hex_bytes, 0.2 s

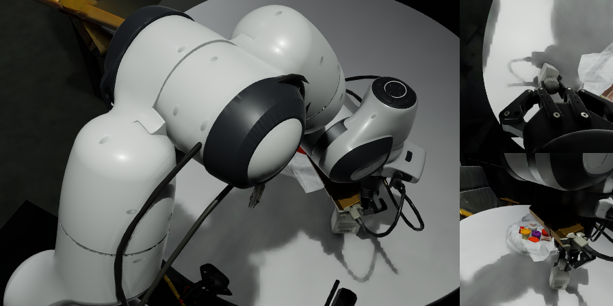R 246 994 534, 0 100 -1, -38 1 93, 32. Camera 1101, 0 83 55, 100 0 0

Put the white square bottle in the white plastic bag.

83A80F64480F81E7FBECF
